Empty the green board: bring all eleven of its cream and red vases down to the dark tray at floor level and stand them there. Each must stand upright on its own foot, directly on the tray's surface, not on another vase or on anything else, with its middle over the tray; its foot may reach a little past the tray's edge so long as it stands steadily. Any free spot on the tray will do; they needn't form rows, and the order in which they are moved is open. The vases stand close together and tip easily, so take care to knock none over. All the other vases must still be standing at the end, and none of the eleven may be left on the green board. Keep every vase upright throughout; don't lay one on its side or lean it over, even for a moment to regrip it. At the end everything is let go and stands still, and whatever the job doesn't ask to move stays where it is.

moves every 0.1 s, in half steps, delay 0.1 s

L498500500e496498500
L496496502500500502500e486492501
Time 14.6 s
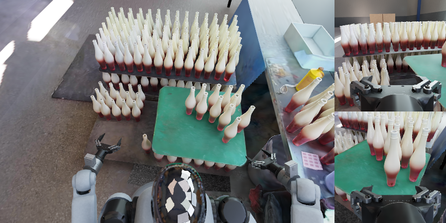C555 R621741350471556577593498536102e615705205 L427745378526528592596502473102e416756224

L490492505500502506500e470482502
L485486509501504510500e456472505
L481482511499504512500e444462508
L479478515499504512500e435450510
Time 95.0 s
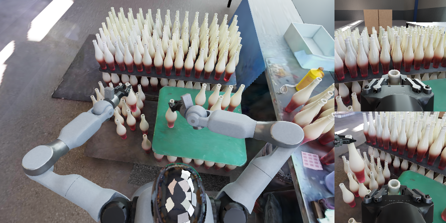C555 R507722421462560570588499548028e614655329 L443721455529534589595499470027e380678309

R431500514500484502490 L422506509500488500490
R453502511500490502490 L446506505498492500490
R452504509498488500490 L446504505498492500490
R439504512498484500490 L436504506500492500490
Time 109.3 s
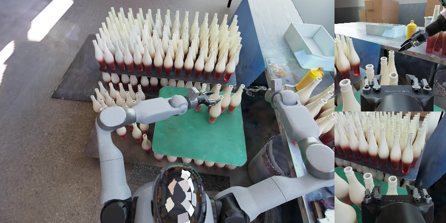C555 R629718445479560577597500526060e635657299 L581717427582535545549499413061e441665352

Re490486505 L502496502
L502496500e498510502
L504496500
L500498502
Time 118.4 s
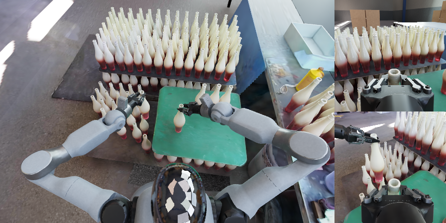C555 R519723411439561551564500577028e621643310 L467721438537534586592499460028e378683307

R437502486500490502490 L442504500498490500490
R425500483500488502490 L428504501498488502490
R445498489502492502490 L448504501500492502490
R447500489502492500490 L448504501500492500490
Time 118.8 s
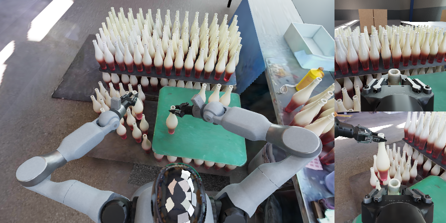C555 R507723408435560547559500581028e617643315 L456721438532534588594499467028e375684301

R437500488500492500490 L440504500500490500490
R421496483500488502490 L426506503498488500490
R445496491502492502490e482508527 L448506501498492502490
R447498491500492502490e482510527 L448504501500492502490
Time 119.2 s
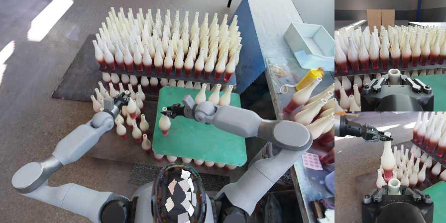C555 R495723405433561543554500584028e610641321 L444721438526534590596499473028e373686296

R437500488500490502490 L440504500500490500490
R425500483500488502490 L424504501498488500490
R447500489500492502490 L448504501498492500490
R451498493500494502490 L454502501500494502490
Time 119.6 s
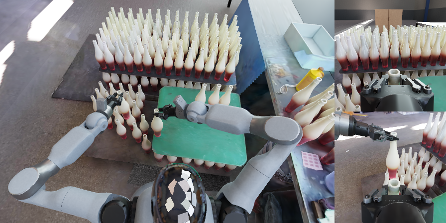C555 R483723402430561538548500588028e604641326 L432721439520534592598499479028e372687291

R447498491500494502490 L452504499500494502490
R437498486500492502490 L438506500500490500490
R437498488500492502490 L440506502498492500490
R437500490502492502490 L442504502498492500490
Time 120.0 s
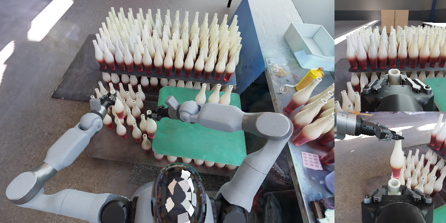C555 R473723399428561534543500590028e598641331 L422721439515534593599499484028e371688287

R437502490502492502490e468516530 L438502502500492502490
R439506490500494502490e468520532 L440504500500492502490
R441510488498494502490 L440508500498492500490
R441516488498492500490 L442512500498492500490
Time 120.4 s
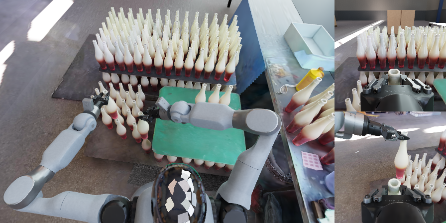C555 R462724397427560532539500592028e591642336 L412721439511534593599500489028e370689284

R441516488500492500490 L440516502500492500490
R443518490500494502490 L444524500500494500490
R443520490500494502490e470536534 L446534499498494500490
R445524491e474544536 L450542499498494500490
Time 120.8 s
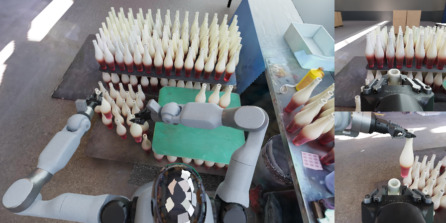C555 R450728394425561527534500594028e582645341 L399723439506534594600499494028e370690281

R445528489498496502490 L456546499
R449536485500494502490 L462556498498496502490
R451538489500494502490 L466560498
R455540493e476556532 L476564498
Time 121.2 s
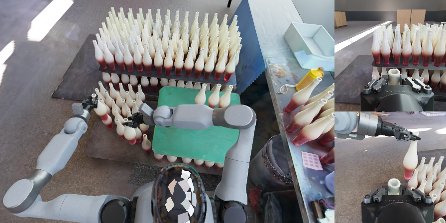C555 R440734391424561524530500595028e575652347 L391731440503533594600499497028e370691281

R458544495500496502490e480566533 L482564499496498500490
R461550490 L486566499
R463552488498496500490 L490564499
R469552492e481562523 L494568496
